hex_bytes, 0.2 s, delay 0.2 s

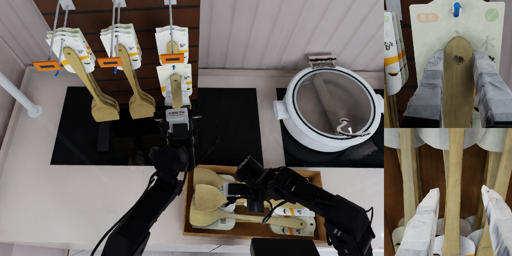R 170 933 187, -21 98 6, 6 -5 100, 41. L -38 553 369, -8 -39 92, 100 0 9, 25. Camera 1042, 0 91 42, 100 0 0

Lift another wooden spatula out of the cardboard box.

7D27E28E48057FA8009A87BB7F383B817808800951
